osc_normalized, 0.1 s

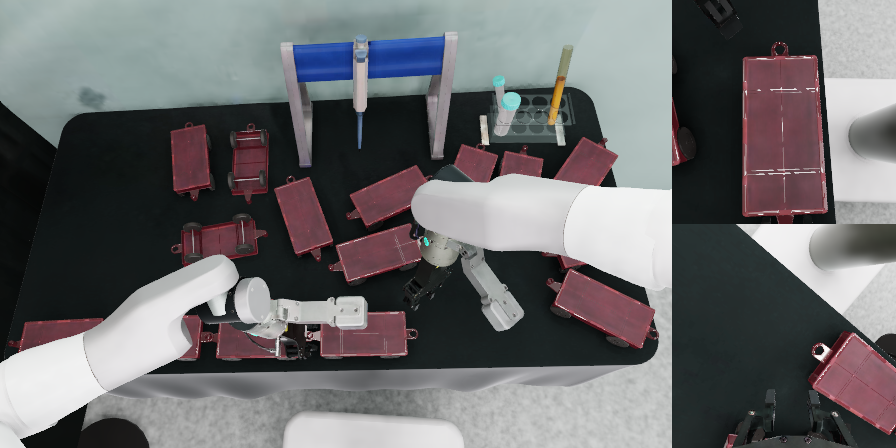R 357 -78 79, -26 10 -96, -62 75 25, 31. L 290 116 39, 2 -31 -95, -100 -5 0, 31. Camera 142 2 886, 39 8 -92, 5 -100 -7

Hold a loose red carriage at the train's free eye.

[0.026, -0.003, -0.002, -0.021, 0.030, -0.104, 0.09, 0.000, 0.000, 0.000, 0.000, 0.000, 0.000, 0.09]
